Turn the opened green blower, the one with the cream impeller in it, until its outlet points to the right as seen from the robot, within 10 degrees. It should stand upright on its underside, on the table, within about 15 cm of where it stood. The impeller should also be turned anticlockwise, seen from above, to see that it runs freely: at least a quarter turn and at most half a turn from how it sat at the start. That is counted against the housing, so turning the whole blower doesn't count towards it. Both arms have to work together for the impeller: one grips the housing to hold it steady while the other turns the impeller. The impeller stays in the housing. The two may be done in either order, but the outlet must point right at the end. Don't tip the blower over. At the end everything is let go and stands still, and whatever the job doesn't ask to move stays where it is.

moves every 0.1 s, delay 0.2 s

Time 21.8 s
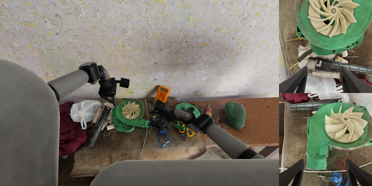C546 R514649346416551520519493598063e594596259 L468636368517598500498500400050e431559286

hold
R497506497
R494511493
R493517494
R490518494499500500500
R491516497
R492511499
R495508499
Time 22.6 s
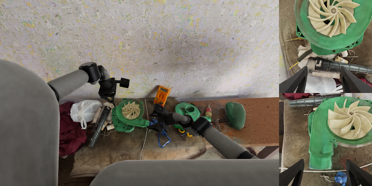C546 R512654344417552520520494598063e592597258 L468636368517598500498500400050e431559286

R495507499
R494508499
R494509499
R494508500
R495508500
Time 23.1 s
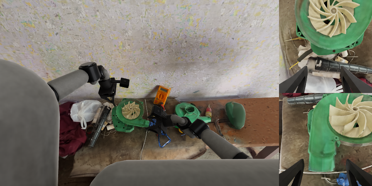C546 R512657344417552520520494598063e590598259 L468636368517598500498500400050e431559286

R496505500501500500460
R496502500501500500460
R496501500501500500460
R497501500501500500468
R497501500501500500468
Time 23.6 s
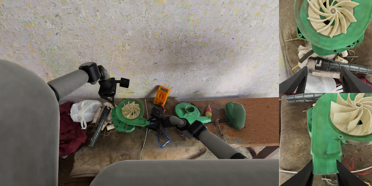C546 R511660344417552520520494598032e589599259 L468636368517598500498500400050e431559286

R497502500500500500468
R497501500
R497500500
R497501500
R498502500
R498500500
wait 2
